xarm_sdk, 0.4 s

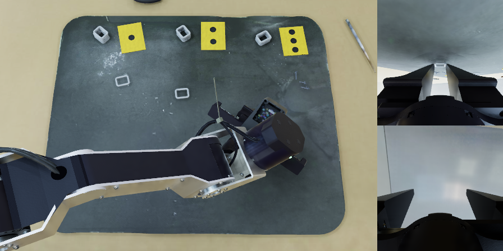R 233 -359 174, 98 -19 2, 19 97 -12, 88. L 256 -142 19, 61 -45 -65, 60 80 2, 18. Camera -7 -5 706, 35 0 -94, -1 -100 -1
right.set_servo_cartesian([232.9, -358.7, 174.2, -79.4, 82.7, -90.3])
right.set_gripper_position(850)
left.set_servo_cartesian([256.3, -142.2, 18.8, 178.2, 49.4, 141.7])
left.set_gripper_position(179)

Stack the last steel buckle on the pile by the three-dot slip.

left.set_servo_cartesian([300.7, -139.6, 54.1, 180.0, 50.0, 129.2])
left.set_gripper_position(126)
